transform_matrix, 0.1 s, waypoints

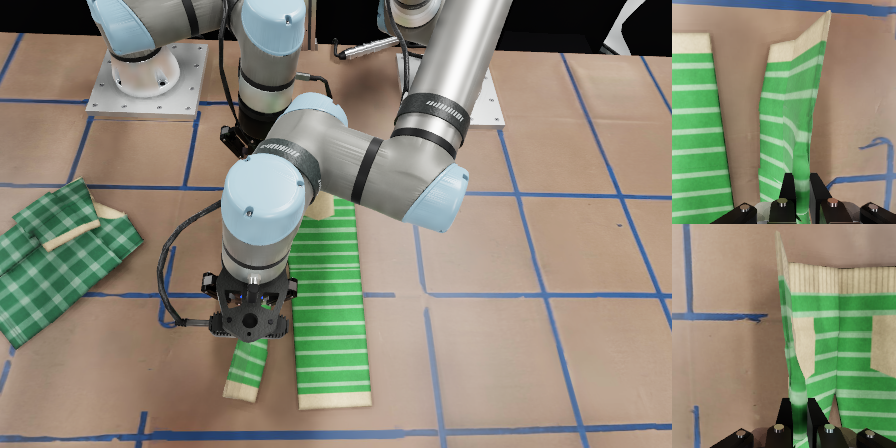R 369 -77 160, 0 -15 -99, 0 99 -15, 12. L 624 -77 154, -1 -15 -99, -1 -99 15, 12. Camera 860 6 810, -50 7 -86, 3 100 7
right matrix: -1.000 0.004 -0.001 0.369 0.004 0.989 -0.148 -0.077 0.001 -0.148 -0.989 0.160; gripper: 0.012
left matrix: 1.000 -0.005 -0.009 0.624 -0.007 -0.989 -0.149 -0.077 -0.008 0.149 -0.989 0.154; gripper: 0.012

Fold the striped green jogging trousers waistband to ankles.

right matrix: -1.000 0.004 -0.003 0.369 0.004 0.980 -0.200 -0.059 0.002 -0.200 -0.980 0.165; gripper: 0.000
left matrix: 1.000 -0.007 -0.001 0.625 -0.007 -0.980 -0.201 -0.057 0.001 0.201 -0.980 0.162; gripper: 0.000
